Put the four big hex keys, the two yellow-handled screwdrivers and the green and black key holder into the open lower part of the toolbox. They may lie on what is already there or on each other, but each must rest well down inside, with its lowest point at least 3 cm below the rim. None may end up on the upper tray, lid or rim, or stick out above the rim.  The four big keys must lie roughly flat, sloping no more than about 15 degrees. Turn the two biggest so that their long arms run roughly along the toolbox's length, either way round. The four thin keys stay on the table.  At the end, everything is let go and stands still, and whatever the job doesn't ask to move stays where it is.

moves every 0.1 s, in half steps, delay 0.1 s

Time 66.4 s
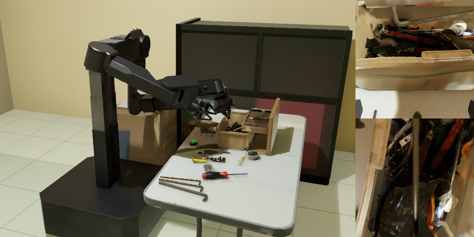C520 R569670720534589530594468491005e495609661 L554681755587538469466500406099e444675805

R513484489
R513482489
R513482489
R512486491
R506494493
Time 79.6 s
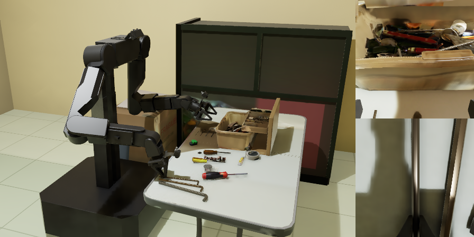C520 R488702622527596494477500403007e399641619 L554681755587538469466500406099e444675805

R521386505498494488494
R526410505497494486494
R529436502494496485494
R526456505498496488494
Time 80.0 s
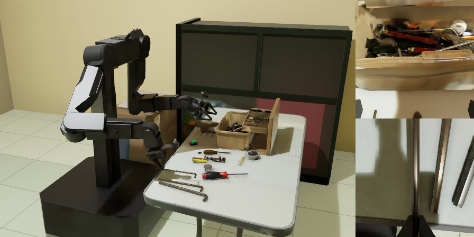C520 R487693622527596494477500403007e397637616 L554681755587538469466500406099e444675805

R524460506498496488494
R525460503498496488494
R524460506498496490494
R520468501497498493494
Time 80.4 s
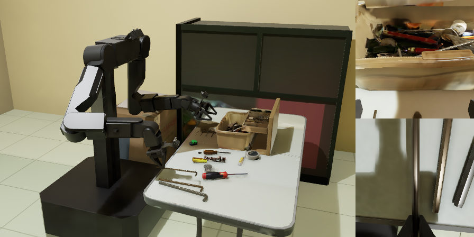C520 R489690623529596494478501402007e398637616 L554681755587538469466500406099e444675805

R510480498498498494494
R503492497
hold
hold
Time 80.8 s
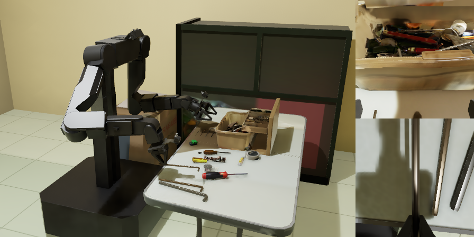C520 R490688623531595493479500402007e399637616 L554681755587538469466500406099e444675805

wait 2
R518494525497488499494
R538486548495474498494
R544484554497474497494
R544490563499474496494
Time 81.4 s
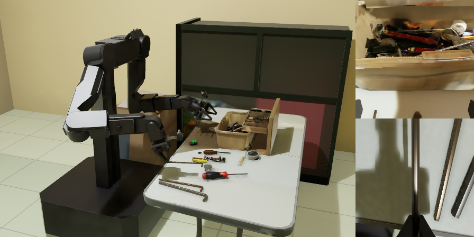C520 R495684626533594493490497401007e403636615 L554681755587538469466500406099e444675805

R544494569497470499494e552500495
R541492561499474498494e551496493
R542486559497474497494
R544490563497472497494
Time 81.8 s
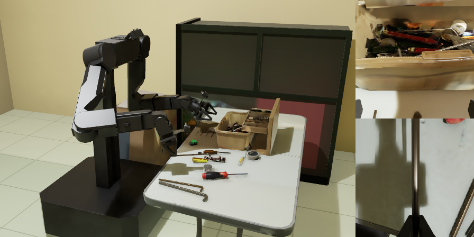C520 R502682635535594496507493401007e411636614 L554681755587538469466500406099e444675805

R542494565499472498494
R544492563497474499494e558498501
R543492556494472500494e564490499
R541492551496476500494
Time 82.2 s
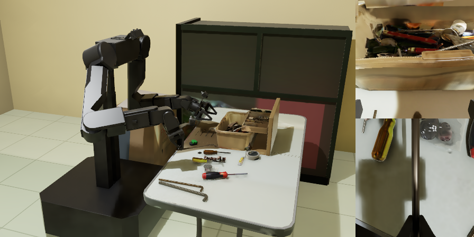C520 R511678647537593500528489405007e420636615 L554681755587538469466500406099e444675805

R543498550497478499494
R542502554496474501494
R543502544496480501494e563488508
R547506538494482502494e567482506
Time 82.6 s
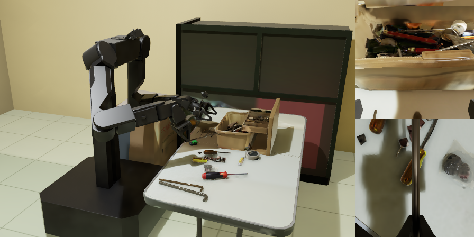C520 R518674659541591506545485412007e431635616 L554681755587538469466500406099e444675805

R544510537491476505494
R544510537495480504494
R546508542497482503494
R548512541493480505494
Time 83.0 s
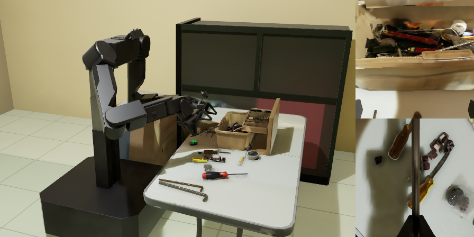C520 R525671668540591509560481422006e443631617 L554681755587538469466500406099e444675805

R549510539493482505494e570478520
R552508540494482502494e573474521
R551510538493480503494
R552514540493482505494
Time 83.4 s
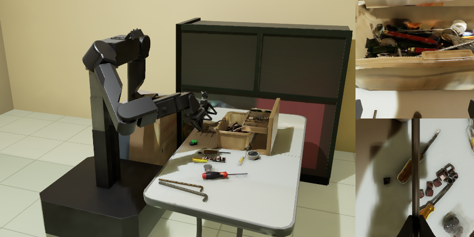C520 R533669678540591512573477435006e454628621 L554681755587538469466500406099e444675805

R553514548493480505494
R555514543493482503494
R558512540493484503494
R557514542493484503494e569472544
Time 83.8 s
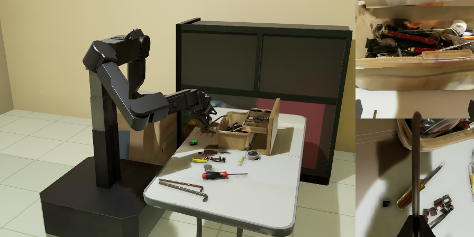C520 R542668690538591517583474450006e466625628 L554681755587538469466500406099e444675805

R558516544493484503494e569470551
R556518540491484504494
R557520542493484503494
R559520542491484504494
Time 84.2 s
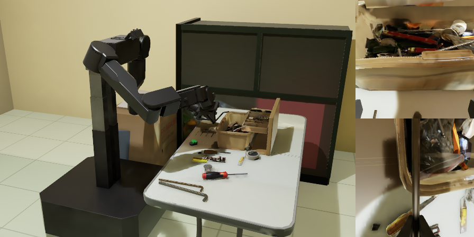C520 R551668701537591521590472466006e478620637 L554681755587538469466500406099e444675805

R558518538491488504494
R560518539492488501494
R558520540492486501494
R557520536491488504494
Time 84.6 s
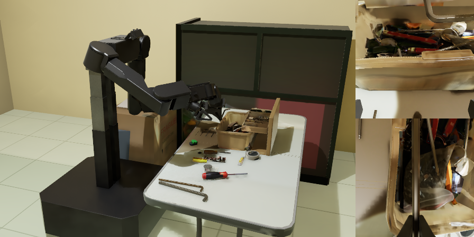C520 R560669713535591523593469481006e488614649 L554681755587538469466500406099e444675805

R558532533491490504494
R558548527491494504494
R540548508491500505494
R528558489493506505494
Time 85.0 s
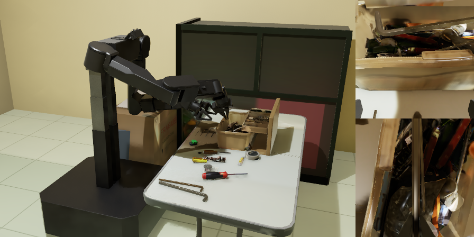C520 R568673723532591525595469492006e496610663 L554681755587538469466500406099e444675805

R529568480494508502494
R523578476493510505494
R513578489494508507494
R505564490494506507494
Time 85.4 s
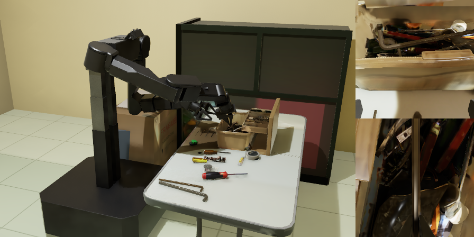C520 R573682722534591525594467493006e498609671 L554681755587538469466500406099e444675805

R500554483494508507494
R501538480495508504494
R500530483495506504494
R498526490497504503514
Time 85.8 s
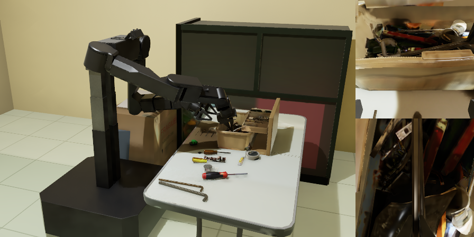C520 R574686721533591523594468491006e499610675 L554681755587538469466500406099e444675805

R497524493497504503510
R496524491495504504507
R496524489495504504500
R496522491498506505500
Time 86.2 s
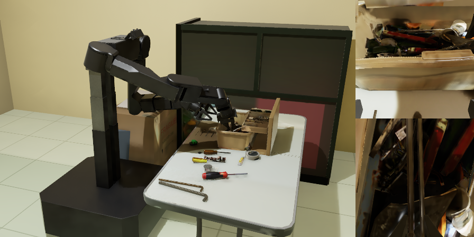C520 R574687721533592523594468492016e499610676 L554681755587538469466500406099e444675805

R495518491
R495490493
R492464497
R489434500
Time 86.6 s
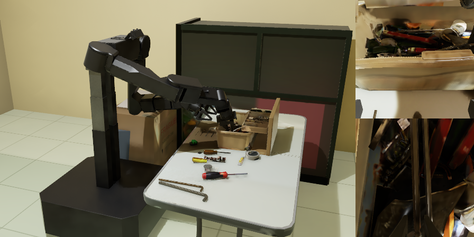C520 R572689719531593519595471488016e499611674 L554681755587538469466500406099e444675805

R484414504505494496500
R482396503504492494500
R480386503505492492500
R469390491505492492509
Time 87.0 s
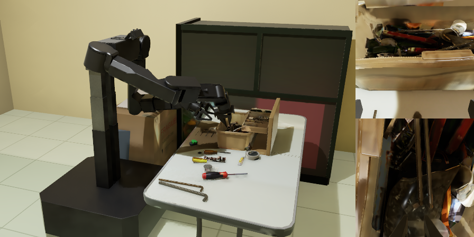C520 R568676716529594518595473487016e496610663 L554681755587538469466500406099e444675805

R458400475505492492509
R475432484505492492507
R492456501503492492500
R499470515502494493500
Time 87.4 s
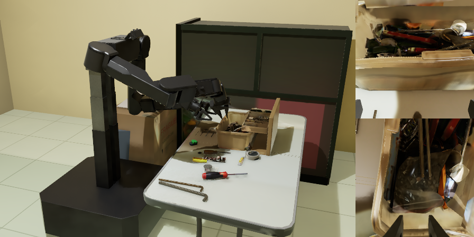C520 R563667710530593519595472487024e492609653 L554681755587538469466500406099e444675805

R499472520502494493500
R497472520502492495500
R498474518502494495500
R502478510502496495500
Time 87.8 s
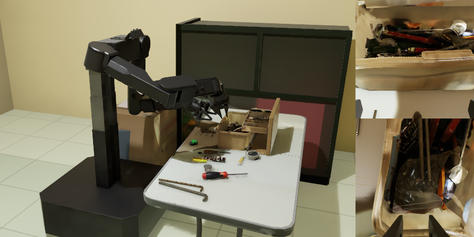C520 R563665712531593520595471489024e492609652 L554681755587538469466500406099e444675805

R498486507
R500494500
hold
hold
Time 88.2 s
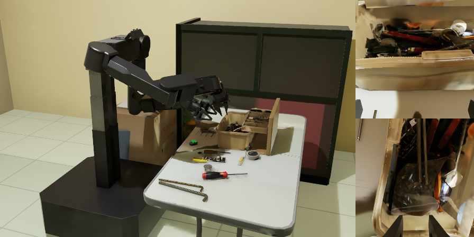C520 R563663713532592521595470490024e492609652 L554681755587538469466500406099e444675805

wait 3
R499504496503504501500e496508495
R495512491511512500500e483528483
R484528481522524502500e463560465
R467552459533536507500e437594447
R456568436540548510500e409616437
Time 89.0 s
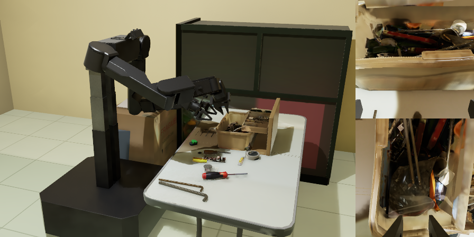C520 R563664710537588528591471471024e485617647 L554681755587538469466500406099e444675805

R448566409542558509500e384622433
R437562381540568510500e359620435
R417562352536574510500e336612437
R396560326531580509500e317594442
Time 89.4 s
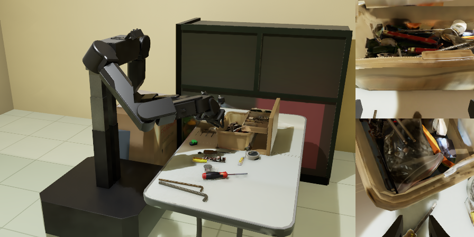C520 R553675686549582531565490425024e460637635 L554681755587538469466500406099e444675805

R372554307525580510500e304572449
R352538302517578511500e303544456
R341520311509576512500e311518466
R340500330501568508500e326496473
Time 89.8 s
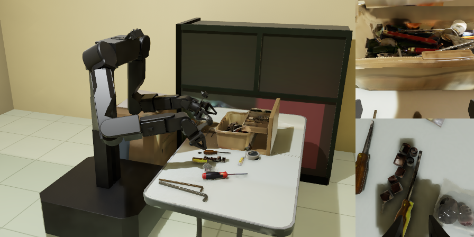C520 R527684644555583509510504401024e425648626 L554681755587538469466500406099e444675805

R346484358498556505500e346480478
R361474384495546504500e369468482
R384468412493536505500e396464487
R414472443493524505500e427468490
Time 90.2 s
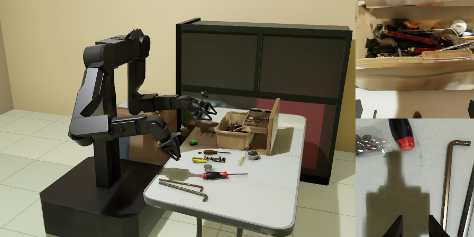C520 R500679617552585486472501404024e399645622 L554681755587538469466500406099e444675805

R449484473496512501500e455480496
R474498495e478490498
R486508503
R491508504
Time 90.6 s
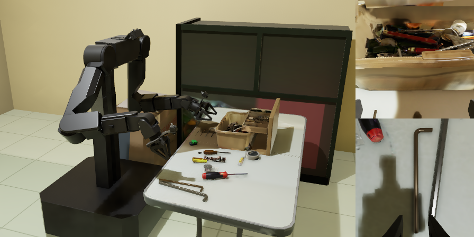C520 R495676614551584482467500406024e392641621 L554681755587538469466500406099e444675805

R491508504
R491510504
R491508504
R491508504
R494506502
R496504501
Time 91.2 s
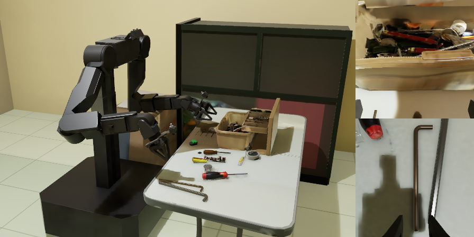C520 R494676614550585482467500406024e392641621 L554681755587538469466500406099e444675805

hold
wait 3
R514522497502500506500
R526544494504500509500
R537560486505502513500
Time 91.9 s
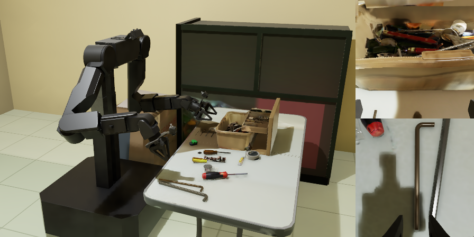C520 R495678615549585484470499405024e394642621 L554681755587538469466500406099e444675805

R535576474507508517500
R532582477507508517506
R530580478507506517506
R521578481505506513500
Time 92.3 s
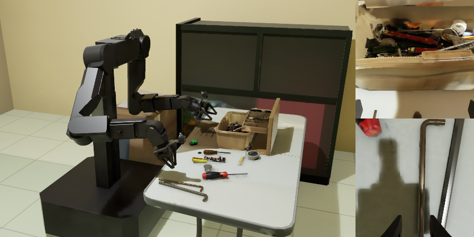C520 R501689614542590487470500404029e402645621 L554681755587538469466500406099e444675805

R510576481503508507500
R500564489503506507500
R497552493503506507500
R499540492502506506500
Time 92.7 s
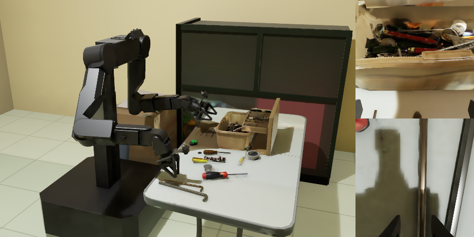C520 R503697612541590487469500405029e406647622 L554681755587538469466500406099e444675805

R499536492502504506500
R500534494501504504500
R500532494501506504500
R485530499502504506500
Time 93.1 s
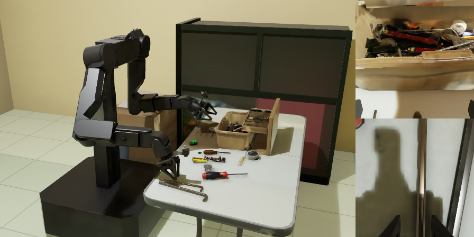C520 R503698612541590486469500405029e405647623 L554681755587538469466500406099e444675805

R471528503502504506500
R459524505502504506495
R459516510501502504495
R470496505499500498493
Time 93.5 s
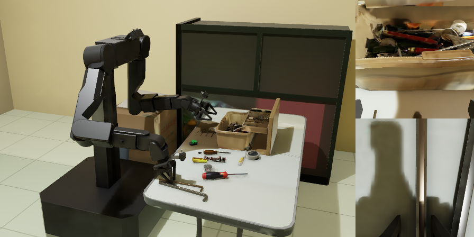C520 R497703613538592487468499405025e402648624 L554681755587538469466500406099e444675805

R471496507
R469496508
R469496510
R482498505
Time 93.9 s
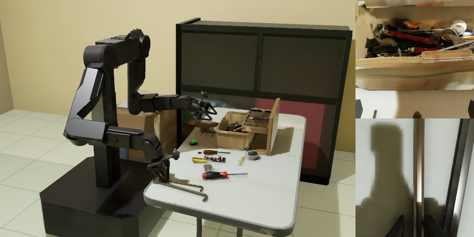C520 R490703615538592487468500405022e396647624 L554681755587538469466500406099e444675805

R496500501
R502502499
R501504497
R501506497
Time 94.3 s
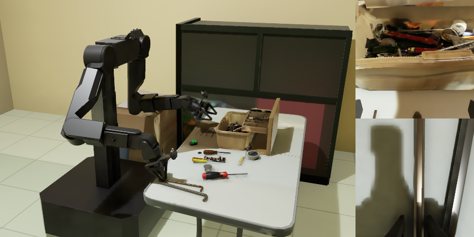C520 R490703616539591487468499405022e394646624 L554681755587538469466500406099e444675805

R499508498
R499508498
R499508498
R499508498501502502478
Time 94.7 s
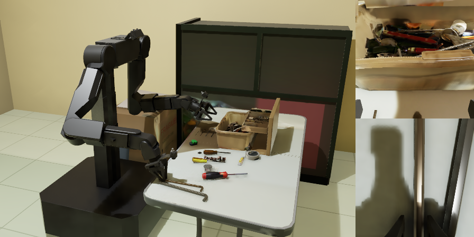C520 R490703616539591486468499405022e394646624 L554681755587538469466500406099e444675805

R499508498501502502478
R499508498501502502491
R499506498501502502492
R500506500500502500492
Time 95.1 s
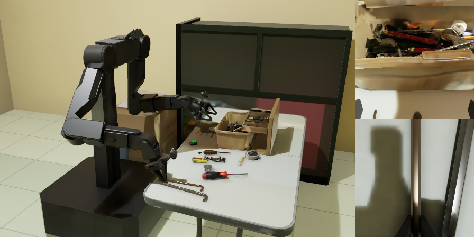C520 R490703616539591486468499405009e394646624 L554681755587538469466500406099e444675805

R500494500
R500482500
R500456500
R504432500
R511404500498496494492
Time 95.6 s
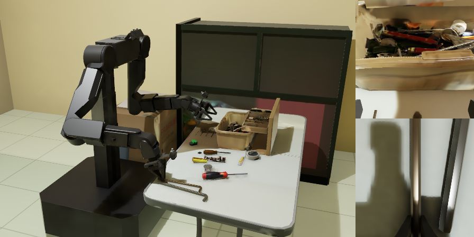C520 R488700616535593488466500406009e394646624 L554681755587538469466500406099e444675805

R514390497495496493492
R518416495494496490492
R521446498495494487492
R511472502497496493492
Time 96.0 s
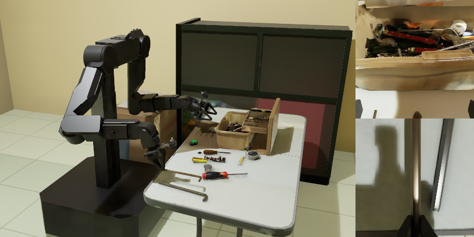C520 R488690616536593487466500406009e393643621 L554681755587538469466500406099e444675805

R508476499496498495492
R508476499496498495492
R509476501498498494492
R507480497
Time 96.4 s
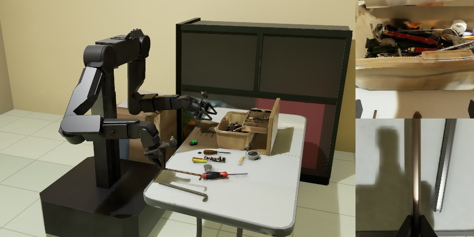C520 R489689616537592487467500406009e393642621 L554681755587538469466500406099e444675805

R505486496
R504492499
R504494500
R504496499
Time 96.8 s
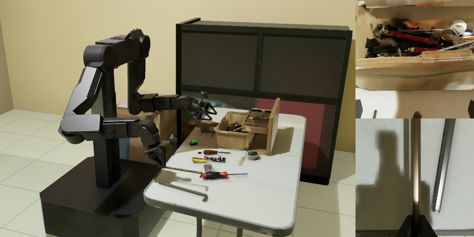C520 R489687616538592487467500405009e393642621 L554681755587538469466500406099e444675805

hold
hold
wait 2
R519494521496488500492
R538486543491476499492
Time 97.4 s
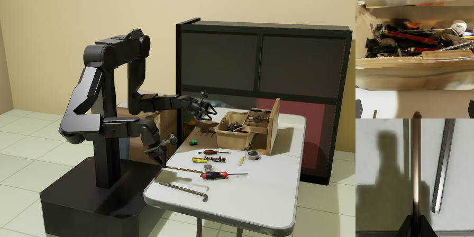C520 R490686616538591486468499405009e395642620 L554681755587538469466500406099e444675805

R542486552492474497492
R543492561495474498492
R542498565493472498492
R544496564497476497492e542504497
